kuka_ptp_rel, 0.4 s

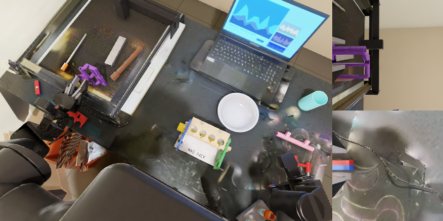R joints 5 -37 14 -103 46 66 79, 314 -396 43, 0 0 -100, 68 -73 0, 37. L joints 30 55 -35 -73 49 -69 18, 291 474 152, 100 8 0, 8 -100 -1, 32. Camera 166 16 899, 24 13 -96, 49 -87 0

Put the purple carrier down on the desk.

R: PTP_REL {A1 -0.59, A2 -0.09, A3 0.85, A4 0.45, A5 0.58, A6 0.54, A7 0.36}
R: GRIP(37.4)
L: PTP_REL {A1 -0.67, A2 -0.09, A3 -0.22, A4 1.09, A5 2.18, A6 -0.16, A7 -2.30}
L: GRIP(31.6)
